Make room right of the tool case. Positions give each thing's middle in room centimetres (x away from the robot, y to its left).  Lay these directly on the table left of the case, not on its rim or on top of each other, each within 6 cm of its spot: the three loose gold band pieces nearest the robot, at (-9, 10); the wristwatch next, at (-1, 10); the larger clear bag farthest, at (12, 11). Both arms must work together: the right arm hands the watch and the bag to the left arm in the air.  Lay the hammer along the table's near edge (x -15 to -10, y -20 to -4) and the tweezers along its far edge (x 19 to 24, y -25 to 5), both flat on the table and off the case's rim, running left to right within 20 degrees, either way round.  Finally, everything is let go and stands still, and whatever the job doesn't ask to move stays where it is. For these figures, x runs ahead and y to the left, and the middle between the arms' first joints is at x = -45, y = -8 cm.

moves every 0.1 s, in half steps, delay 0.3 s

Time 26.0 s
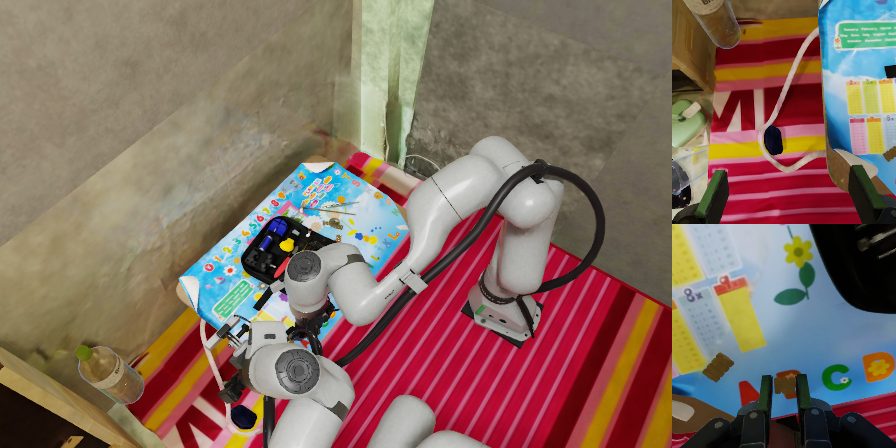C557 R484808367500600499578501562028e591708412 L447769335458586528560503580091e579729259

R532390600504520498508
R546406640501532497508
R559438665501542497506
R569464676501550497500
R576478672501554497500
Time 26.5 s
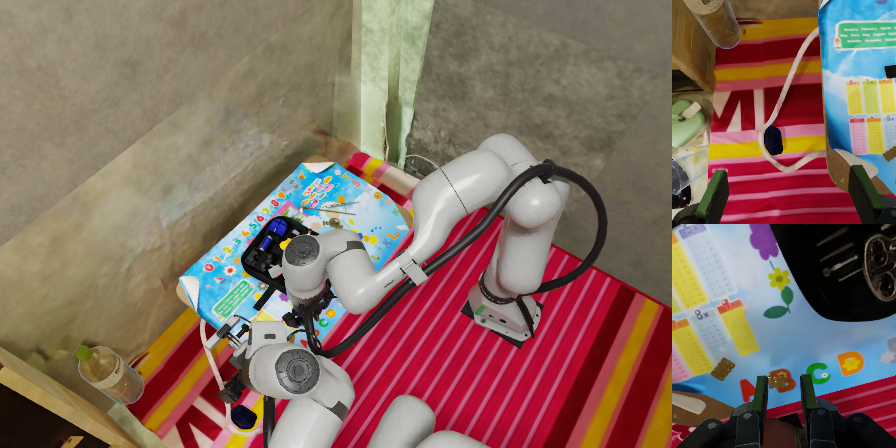C557 R483798375499600500583501556033e595706412 L447769335458586528560503580091e579729259

R578484667499558498500
R578482662500560500500
R574482660500562500500
R570486657499554503500
R567492654499546503500
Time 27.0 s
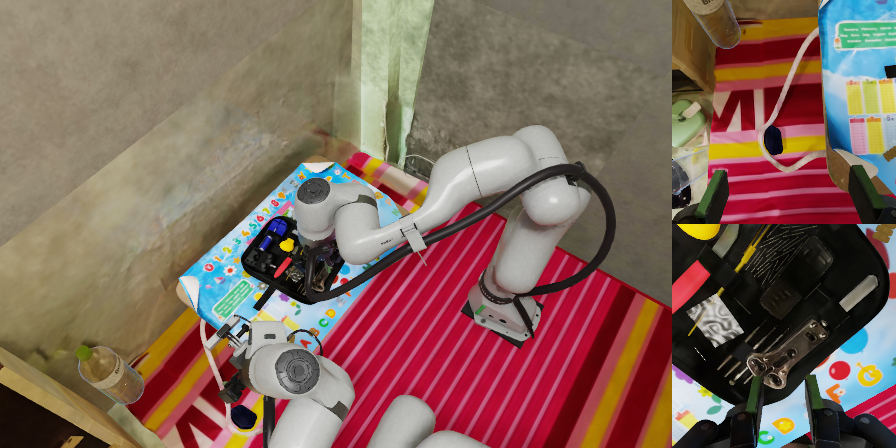C557 R490794409500600500597499526036e607703412 L447769335458586528560503580091e579729259

R552514610499530503500
R538532568499518503500
R525526523499506503500
R517510503
R510494497
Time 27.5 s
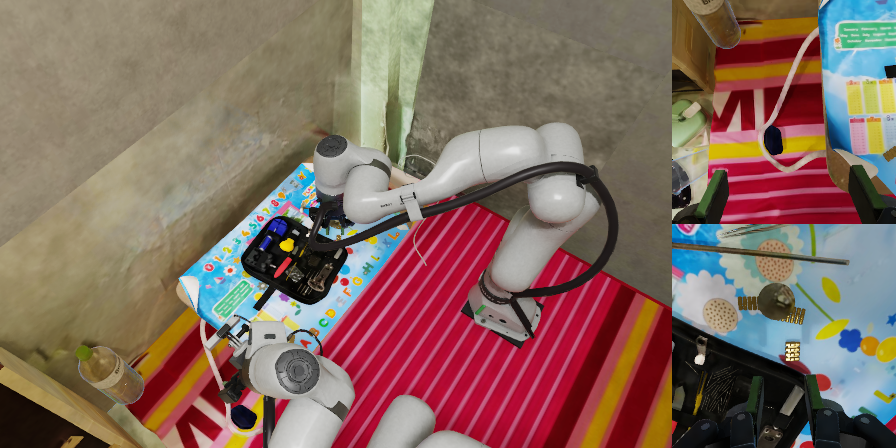C557 R500796439501600501600499496036e613702413 L447769335458586528560503580091e579729259

R507486496
R507482496
R507482496
R507484496
R507486496
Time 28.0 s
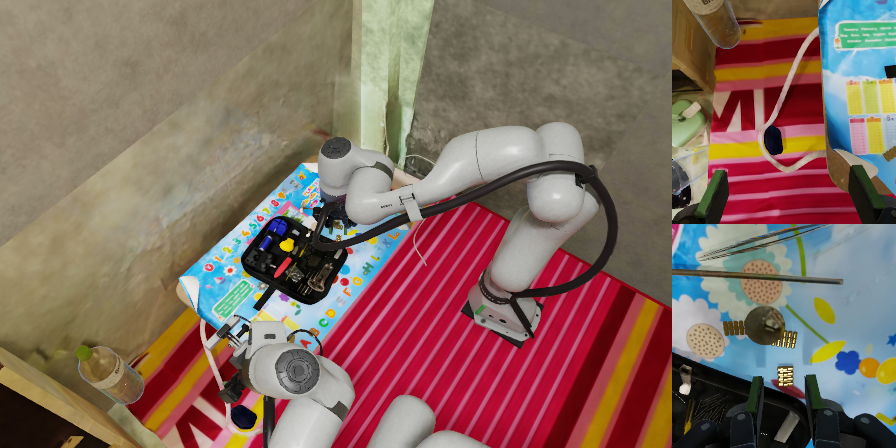C557 R501801441501600501600499494036e613702413 L447769335458586528560503580091e579729259

R507492496
R508498498
R506502499
R504502500
hold
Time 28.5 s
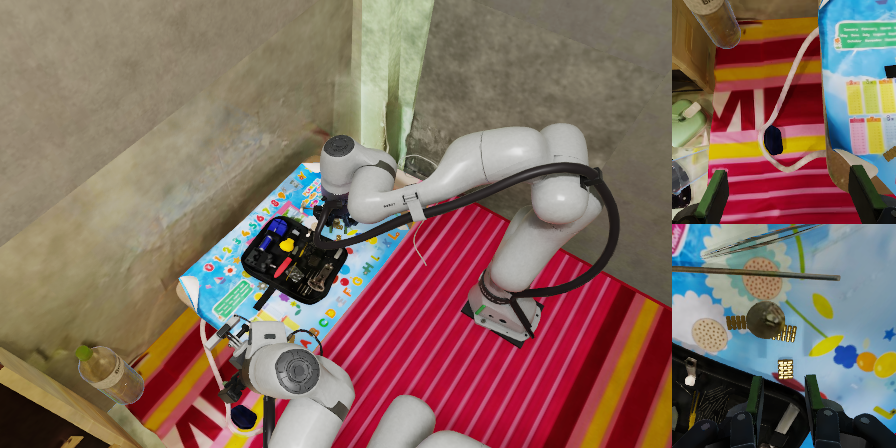C557 R501798440499600501600501494036e615702412 L447769335458586528560503580091e579729259

hold
hold
hold
hold
hold
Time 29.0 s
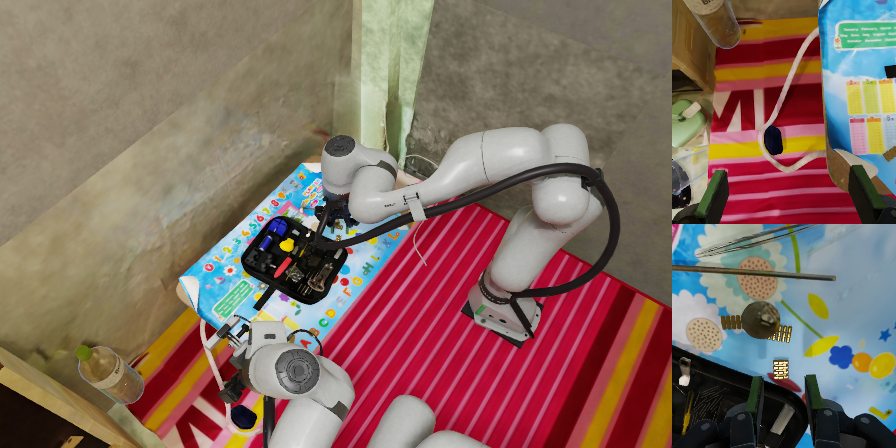C557 R502799440500600500600500495036e615702412 L447769335458586528560503580091e579729259

R496516500500502500500
R493532499500504500500
R491546500500506500500
R488556499500506500500
R487554500501506502500
R487548500501506502500
R487536500502506504500
R487528500502506504500
R487520500502506504500
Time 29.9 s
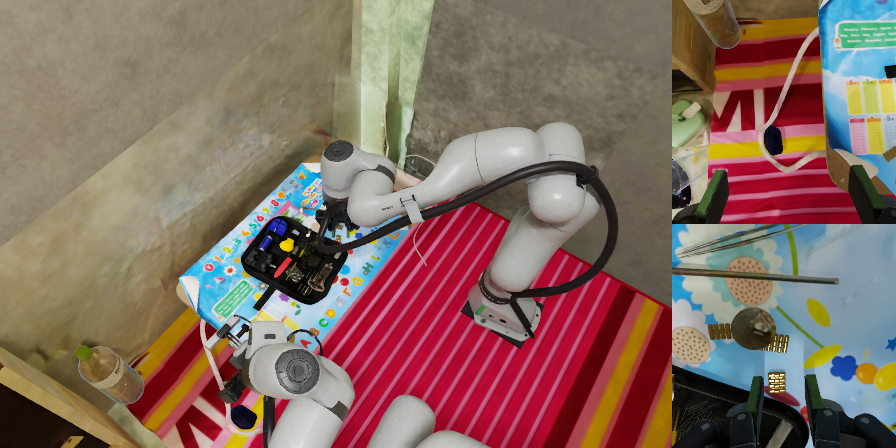C557 R503805440501600499600499495036e613702413 L447769335458586528560503580091e579729259

R488516499502506504500
R488512499504506503500
R488512499504506503500
R488512499504506503500
R488512499504506503500
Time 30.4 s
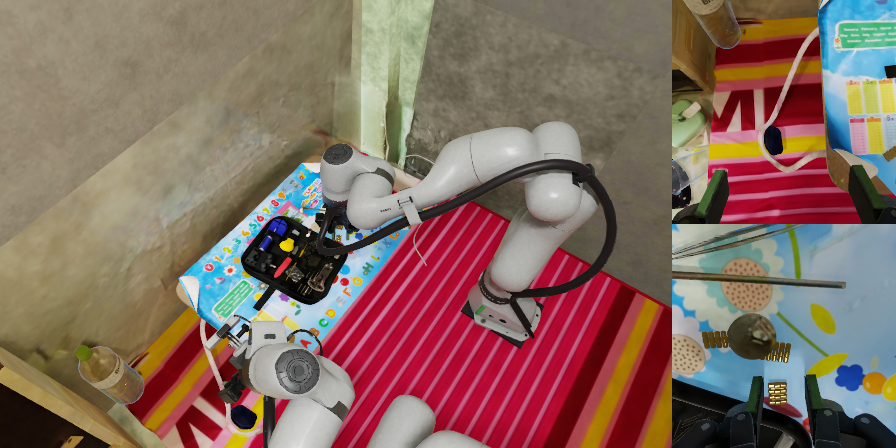C557 R503807440502600499600498494036e612702414 L447769335458586528560503580091e579729259

R489512501504504503500
R494510501
R497510504
R499510503
R499510503
R499510503
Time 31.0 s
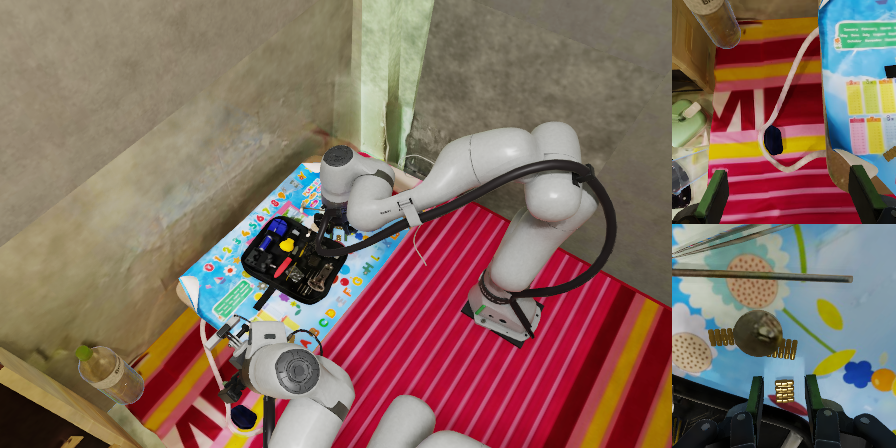C557 R502807440500600500600500492036e612702414 L447769335458586528560503580091e579729259

R499510503500500500464
R499510503500500500464
R499510503500500500467
R503506501499500498477
R504506500499500498486
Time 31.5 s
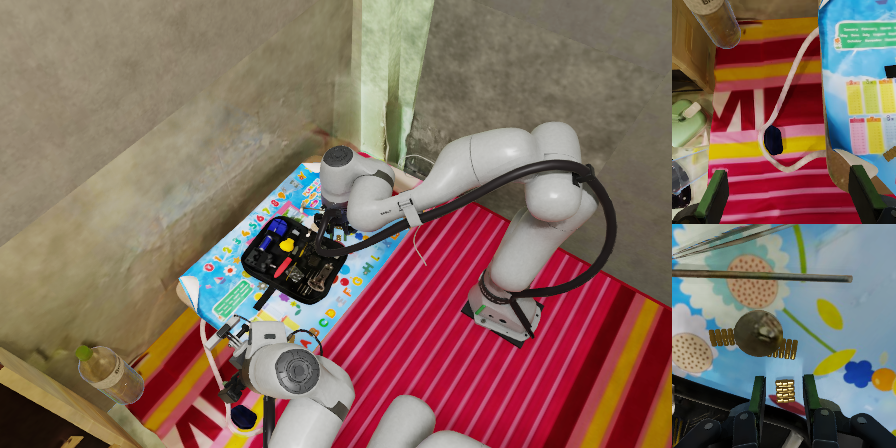C557 R501807440499600500600501491023e612702414 L447769335458586528560503580091e579729259

R504506500499500498486
R504506500499498498486
R504506500
R504506500
R504506500
R504506500
R504506500
R504506500
R504506500
R504506500
R504486500
R504466500
R497428486499494498490
R491392469499490498490
R474388424499472498490
R461400383499456498490
R452430352499442498490
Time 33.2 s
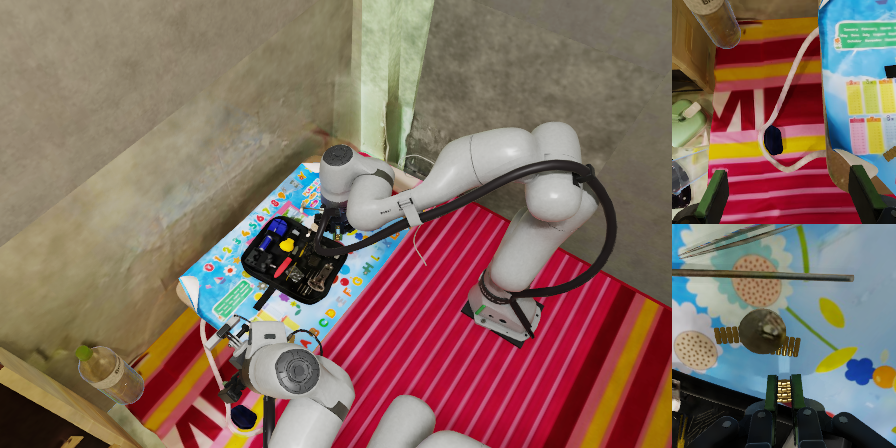C557 R500804439499600500600501492014e612702413 L447769335458586528560503580091e579729259

R449456342498434496490
R445472347497428495490
R440480356499426494490
R436484360499428494490
R432484357499428494490
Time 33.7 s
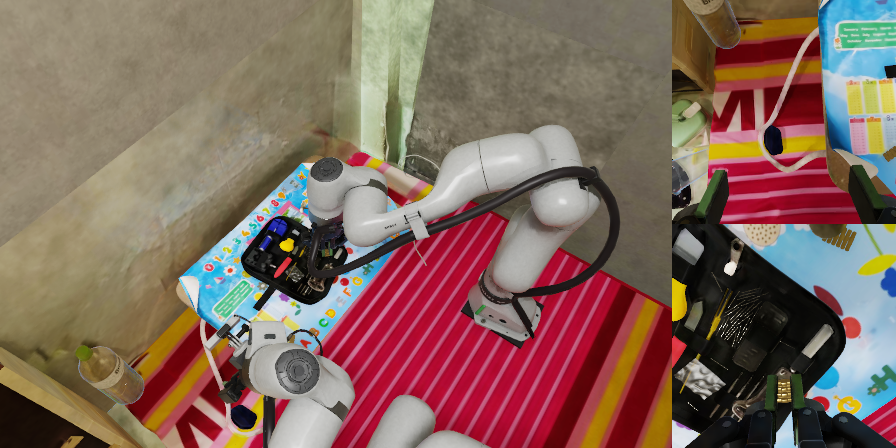C557 R492793417497600501598502518014e611703411 L447769335458586528560503580091e579729259

R434500365499438494490
R436518373498446492490
R453538414498464492490
R466554450499476494490
R476548483500486496490
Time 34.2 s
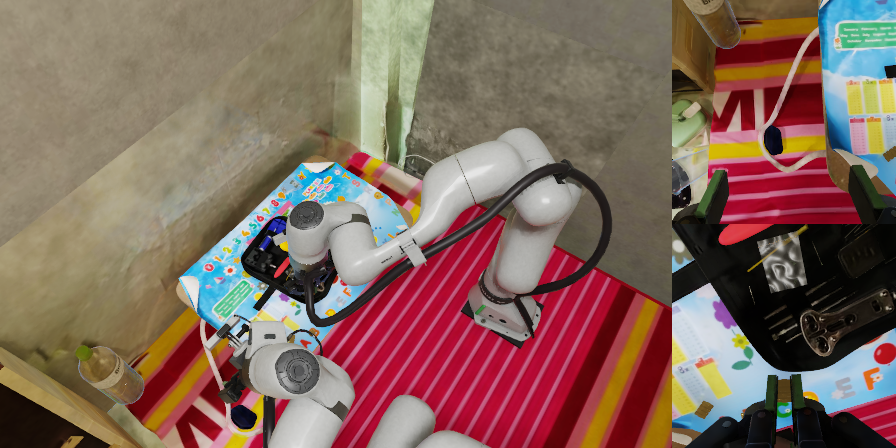C557 R481795386497600501582502558014e598705413 L447769335458586528560503580091e579729259

R483538497499490498490
R487520502500494500490
R493510504501494502490
R495502504503494501490
R498502505503494501490
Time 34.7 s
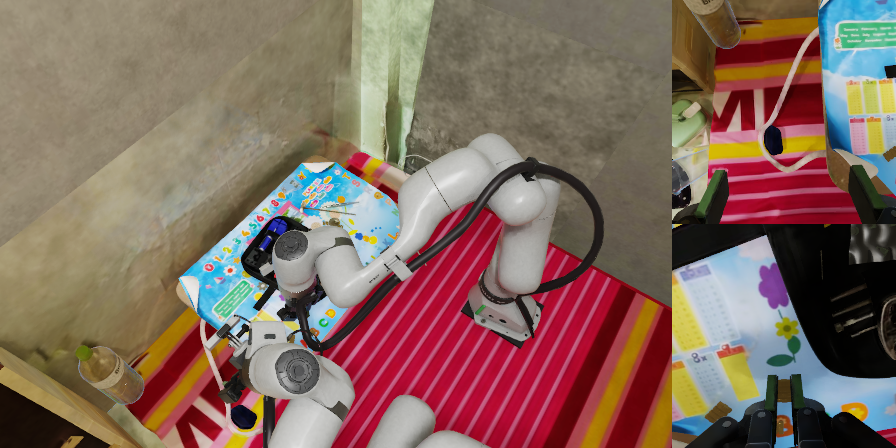C557 R477806379500600499577500564014e588709414 L447769335458586528560503580091e579729259

R498502505503494501490
R498502505
R501502506
R501502506
R501502506
R501502506
R501502506
R501502506
R501502506
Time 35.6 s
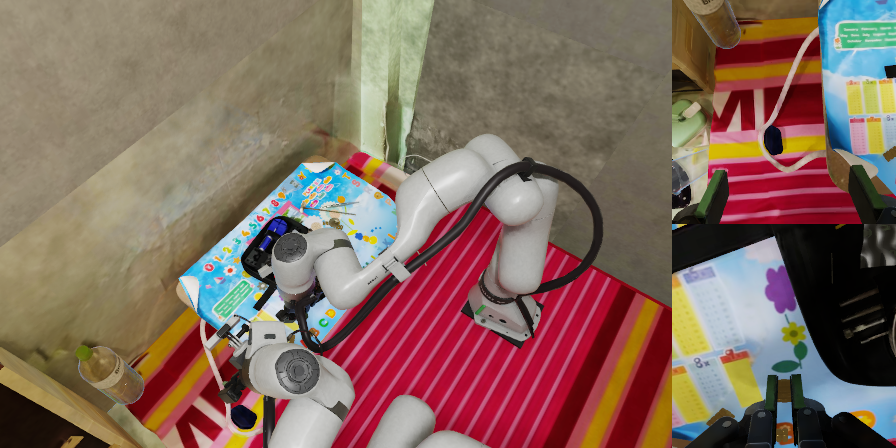C557 R476807379500600499576501565014e587709415 L447769335458586528560503580091e579729259

R501498506
R501492506
R501492506502498499514
R501492506502498499513
R501470506502498499513
R501450506502498499505
R505414529502494499500
R513380549502490499500
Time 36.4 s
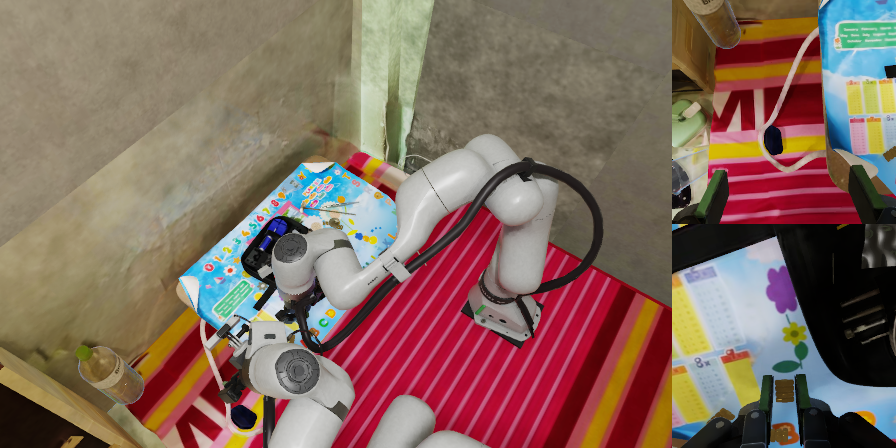C557 R476807379500600499576501565024e587709414 L447769335458586528560503580091e579729259

R526386599501476497506
R539404634499462498506
R549436659498448496505
R555462667498440496500
R562478661498434496500
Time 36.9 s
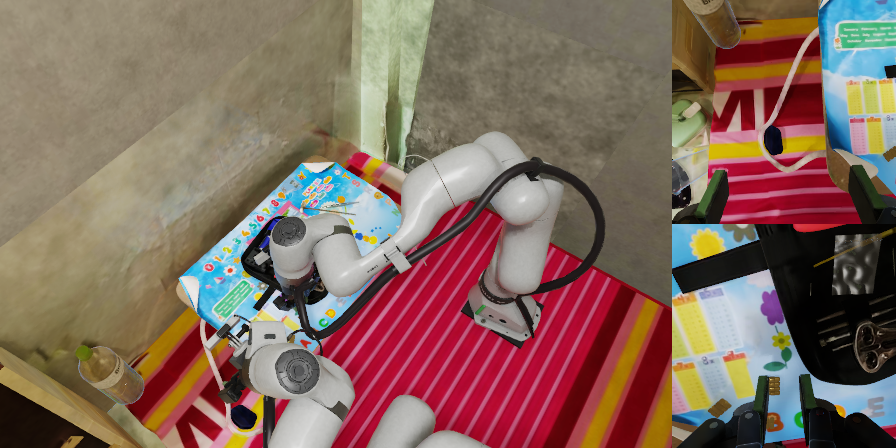C557 R475797387498600501571501570030e591708415 L447769335458586528560503580091e579729259

R562482654498430496500
R561480651498430496500
R558478650497432499500
R555484649496440500500
R554488650496448500500
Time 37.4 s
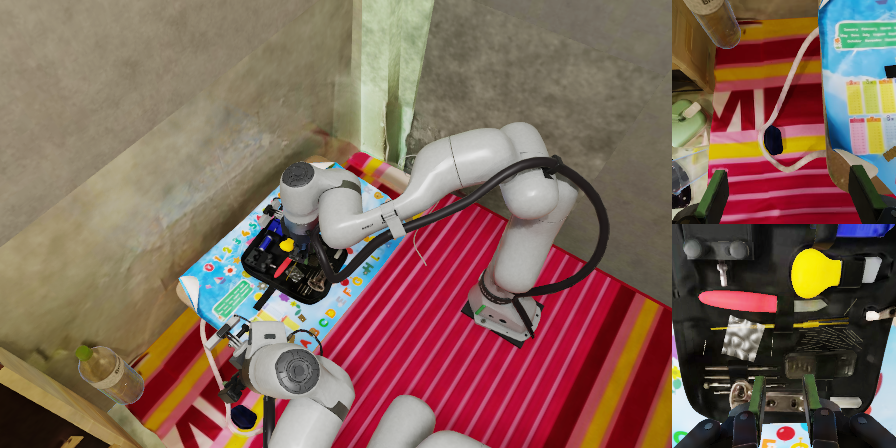C557 R482794423500600501535499593033e599705418 L447769335458586528560503580091e579729259

R542510609496464502500
R529528568496478502500
R517522521497488504500
R510508497497494504500
R505492491497496504500
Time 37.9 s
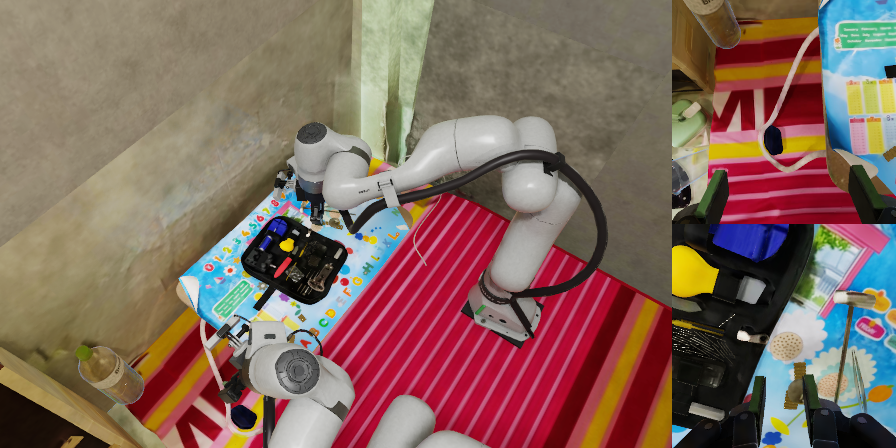C557 R489796450501600501509499600033e602704420 L447769335458586528560503580091e579729259

R503482492
R501480493
R501480493
R503480492
R504482494
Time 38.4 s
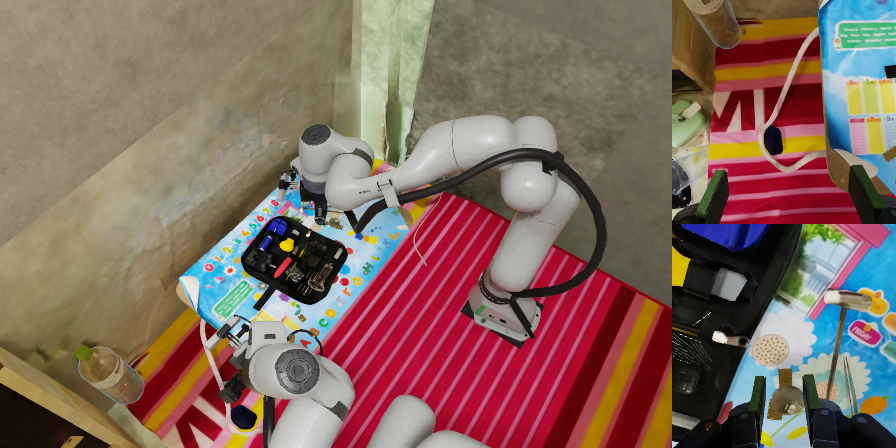C557 R490800452501600501506499600033e602704421 L447769335458586528560503580091e579729259

R505488496
R505496497
R506502499
R506504499
R506504499
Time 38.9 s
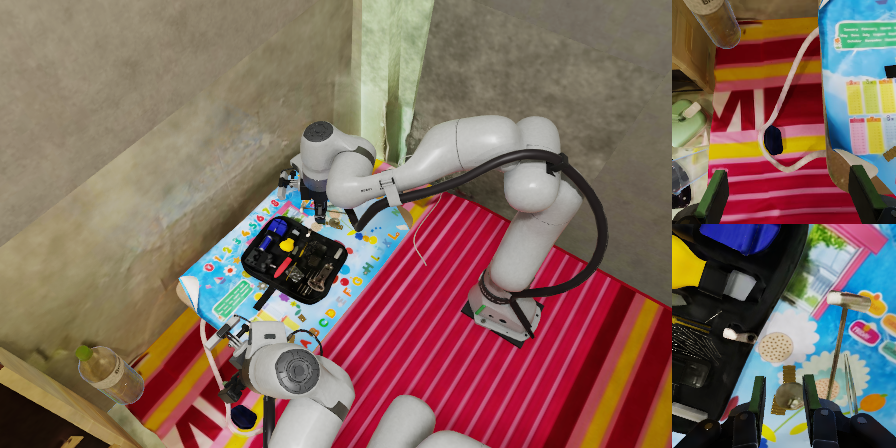C557 R489797451499600500505500600033e603704420 L447769335458586528560503580091e579729259

R504502500
hold
hold
hold
hold
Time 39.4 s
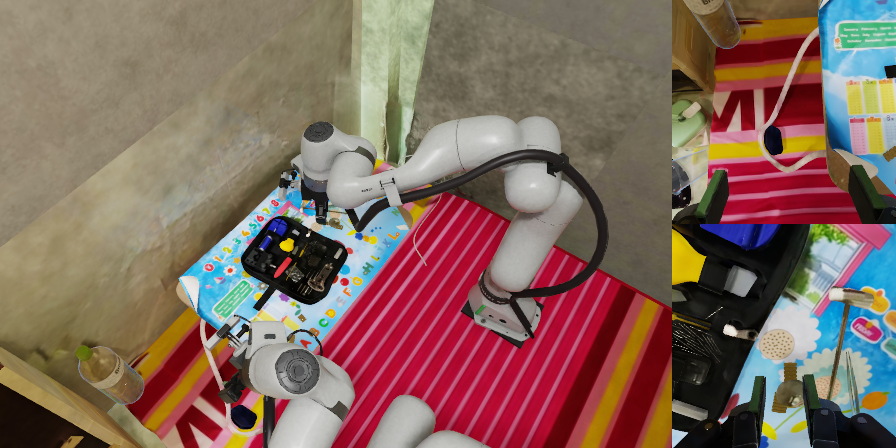C557 R490798451500600500505500600033e603704420 L447769335458586528560503580091e579729259

R503516505
R506532508500504500500
R507544510
R501552511501506502500
R495548507
R489542505
R486532503
R484524503
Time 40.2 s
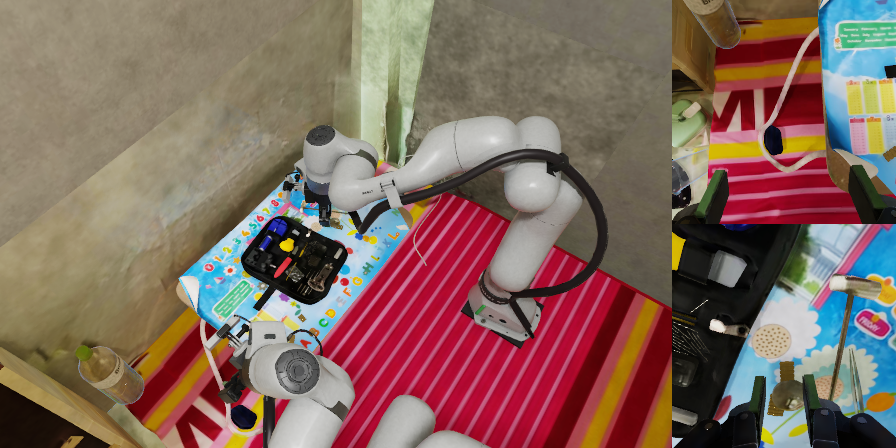C557 R493803451502600500506500600033e603704420 L447769335458586528560503580091e579729259

R484518503
R484516503
R486516503
R486516503
R486516503
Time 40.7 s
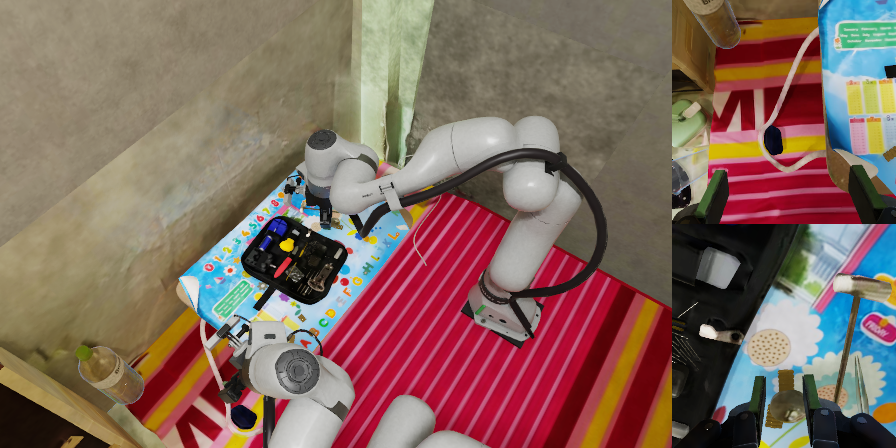C557 R493806452501600499506501600033e603704421 L447769335458586528560503580091e579729259

R487514502
R490508503
R492506502
R496506500
R496506500
R496506500500498500467 L505502511498494496468
